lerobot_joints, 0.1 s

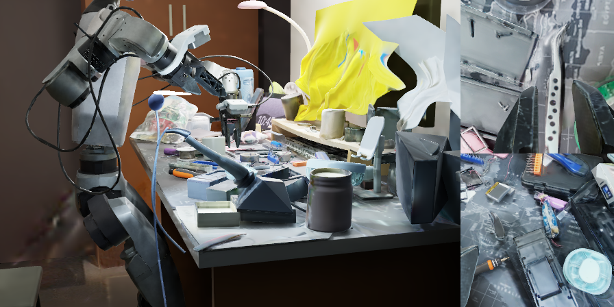R joints 28 -39 -71 -45 34 68 67, 165 -289 199, 75 30 -59, 35 -94 -2, 82. L joints -63 47 -63 9 -14 40 -61, 306 86 32, 1 -36 -93, -100 -7 1, 17. Camera -53 -1341 273, 23 96 -18, 97 -24 -1
{"right_j1.pos": 27.8, "right_j2.pos": -39.3, "right_j3.pos": -70.7, "right_j4.pos": -45.3, "right_j5.pos": 33.7, "right_j6.pos": 68.4, "right_j7.pos": 67.1, "right_grip.pos": 100, "left_j1.pos": -62.6, "left_j2.pos": 47.2, "left_j3.pos": -62.6, "left_j4.pos": 8.7, "left_j5.pos": -14.1, "left_j6.pos": 39.7, "left_j7.pos": -60.8, "left_grip.pos": 21}

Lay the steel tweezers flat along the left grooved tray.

{"right_j1.pos": 27.8, "right_j2.pos": -39.3, "right_j3.pos": -70.7, "right_j4.pos": -45.3, "right_j5.pos": 33.7, "right_j6.pos": 68.4, "right_j7.pos": 67.1, "right_grip.pos": 100, "left_j1.pos": -60.7, "left_j2.pos": 44.5, "left_j3.pos": -63.9, "left_j4.pos": 13.5, "left_j5.pos": -12.6, "left_j6.pos": 35.7, "left_j7.pos": -59.0, "left_grip.pos": 22}
